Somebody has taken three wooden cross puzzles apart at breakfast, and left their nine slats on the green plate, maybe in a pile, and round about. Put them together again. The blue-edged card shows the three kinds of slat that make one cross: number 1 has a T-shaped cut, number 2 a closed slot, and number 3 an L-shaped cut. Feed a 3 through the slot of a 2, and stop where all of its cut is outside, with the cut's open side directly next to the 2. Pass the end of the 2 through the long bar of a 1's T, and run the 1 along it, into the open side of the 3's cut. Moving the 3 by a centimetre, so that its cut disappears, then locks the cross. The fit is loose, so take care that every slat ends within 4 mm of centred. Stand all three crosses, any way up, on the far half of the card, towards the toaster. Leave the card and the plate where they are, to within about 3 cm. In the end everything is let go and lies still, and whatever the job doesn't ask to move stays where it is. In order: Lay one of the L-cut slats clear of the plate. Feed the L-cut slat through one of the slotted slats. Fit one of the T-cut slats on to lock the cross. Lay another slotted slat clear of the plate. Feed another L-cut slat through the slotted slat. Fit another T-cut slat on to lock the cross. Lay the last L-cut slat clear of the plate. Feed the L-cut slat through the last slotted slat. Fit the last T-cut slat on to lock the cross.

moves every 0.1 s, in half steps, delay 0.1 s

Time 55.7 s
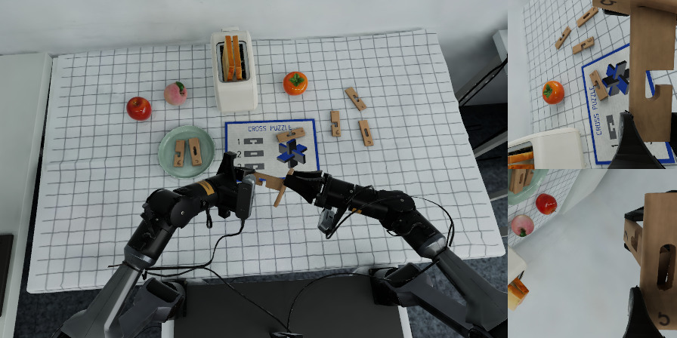C573 R516667297407509535471424442028 L495676300558567546488563423028

L498506494
L500506496
L500506498
L500506498
L500506498
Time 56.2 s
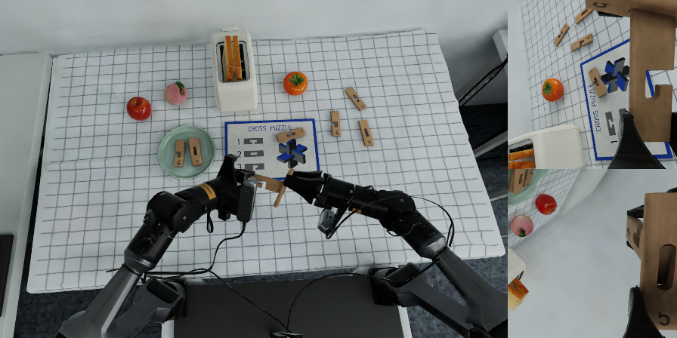C573 R516667296407509534471424442028 L495676299556568547487563424028

L500506498
L500506498
L500506498
L500506498
L500506500
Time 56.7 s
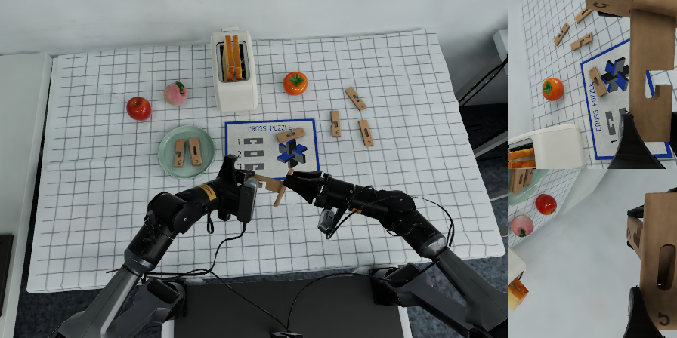C573 R516667296407509534471424442028 L495676299556568547487564424028

L498504500
L498504500
L498504500
L498504500
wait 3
L504492502505506514490
L508482506512512527490
L514476509514518529490
L519478511511520525490
L524488503505514516490
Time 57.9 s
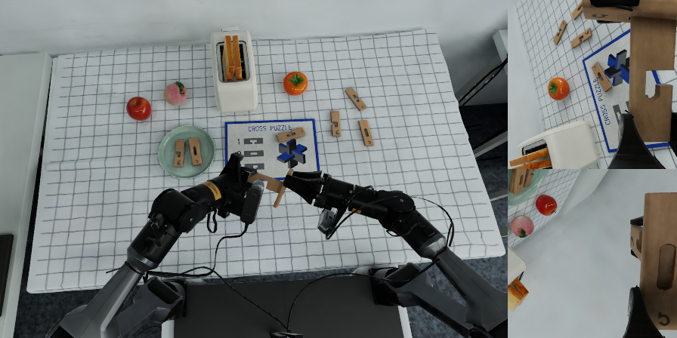C573 R516667296407510534471424442028 L495673300551571548475566429028

L526492499503510510490
L524494497502506504490
L522494497
L522496495
L522494495
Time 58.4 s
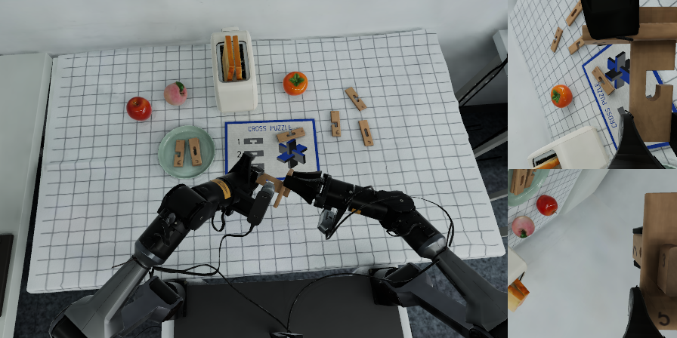C573 R516667296407510534471424442028 L499673299550573547466566433028

L518494497
L514494499
L510494501
L510494503
L508494502
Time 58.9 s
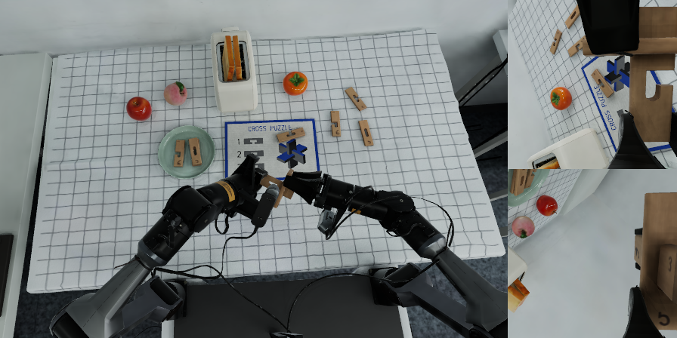C573 R516667296407510534471424442028 L501672298550573546466566433028

L508494502
L506496502
L504496502
L502496502
L502496502
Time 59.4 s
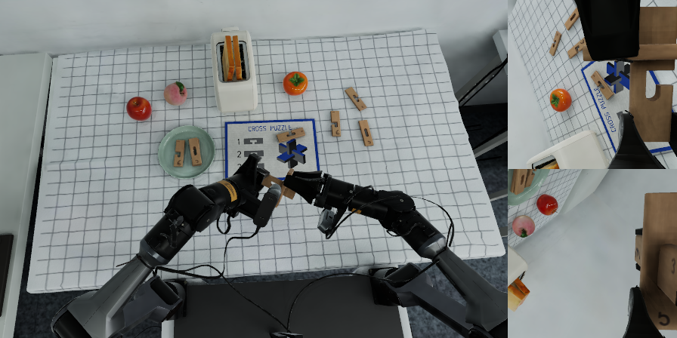C573 R516667296407510535471424442028 L502672298550574546466565432028

L500496502
L500496502
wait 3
R498500498500500500519
R498500498500500500519
R500500500500500500515
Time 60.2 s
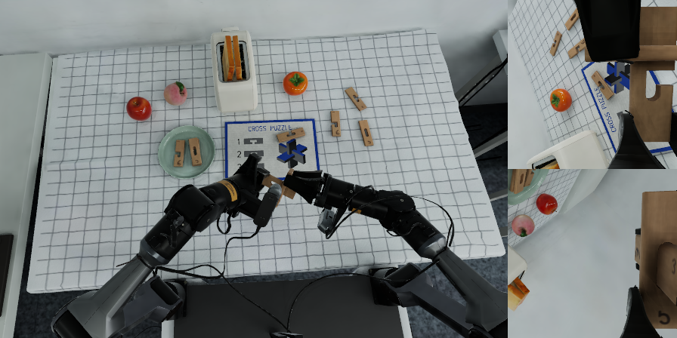C573 R516667297407509535471423443037 L502672298550574546466565432028

hold
R500504500
R500504500
R500504500
R537498488
R573494476
R581482515496514504500
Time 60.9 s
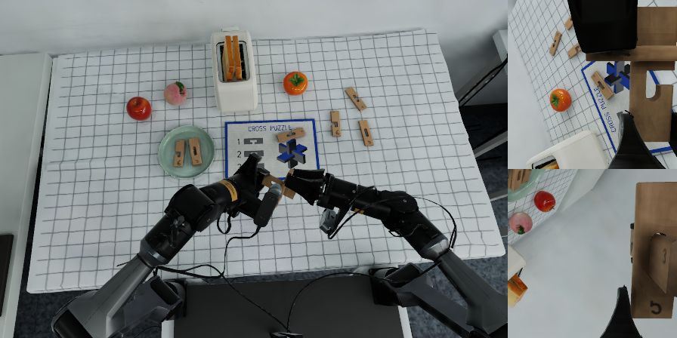C573 R519665296407508536472424442045 L502672298550574546466565432028

R567476558490526507500
R552470605485538511500 L480520499494494504490
R545462631485544515500 L462544498485488509490
R548466647483550517500 L444562493477482511490
R555474655479554519500 L437572484473480512490
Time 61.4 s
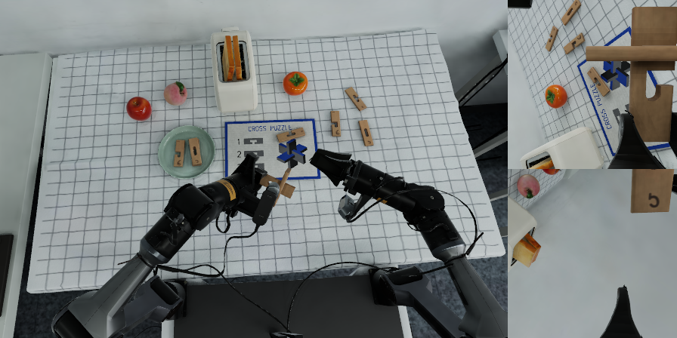C573 R530656309414502551468420450045 L499675299547576545467562429028

R563482656477556519500 L435574476471478512490
R568482650477554521500 L438572470469476510490
R574490646475554523500 L438572466467474508490
R582498645473554524500 L438570462465474508490
R590510641468556526500 L440570457463472508490
